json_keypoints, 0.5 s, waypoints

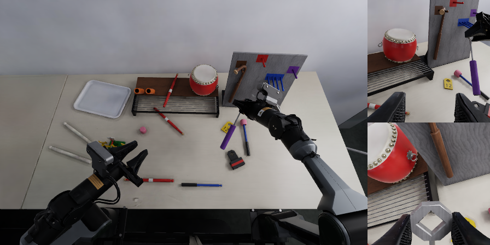R 392 -211 224, 70 21 -68, -14 -90 -42, 33. L 186 147 309, 75 -62 -23, -61 -78 13, 38. Camera 0 0 850, 45 3 -89, 2 -100 -2
{"right": {"points": [307.7, -236.1, 304.9, 395.9, -187.0, 234.8, 388.7, -234.1, 212.5]}, "left": {"points": [95.6, 221.8, 336.5, 168.0, 124.6, 312.9, 203.3, 170.1, 305.0]}}

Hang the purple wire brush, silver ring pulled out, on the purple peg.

{"right": {"points": [327.5, -327.5, 303.5, 437.1, -324.8, 253.7, 433.9, -344.1, 249.7]}, "left": {"points": [92.7, 225.2, 340.4, 166.8, 127.4, 326.0, 203.9, 173.0, 327.0]}}
